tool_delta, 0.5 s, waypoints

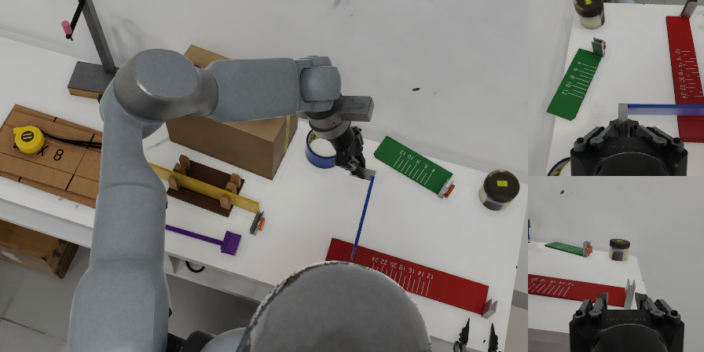R 423 1248 293, 30 28 91, 95 -14 -27, 41. L 209 1205 604, 42 89 -14, -29 -2 -96, 13. Camera 1300, 0 90 44, 100 0 0

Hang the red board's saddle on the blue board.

R490513497500498511499 L499497498497498510487
